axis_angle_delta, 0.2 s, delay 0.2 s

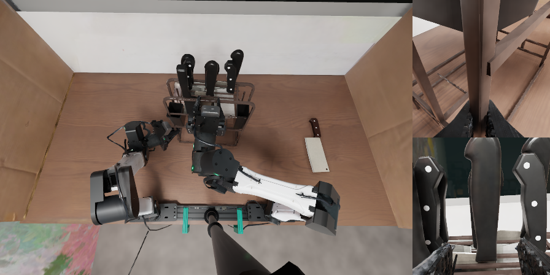R 283 26 451, 98 -7 16, -8 -100 1, 46. L 334 157 141, 52 -81 -26, -84 -54 0, 11. Camera -8 39 895, 38 -1 -93, 0 -100 1

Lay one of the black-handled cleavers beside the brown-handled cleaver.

right position: 3.6 -0.3 -0.2; rotation: 0.48 -0.88 -0.01 1.6; gripper: 4.6
left position: -0.1 -0.1 -0.3; rotation: -0.47 0.83 -0.31 0.9; gripper: 0.0
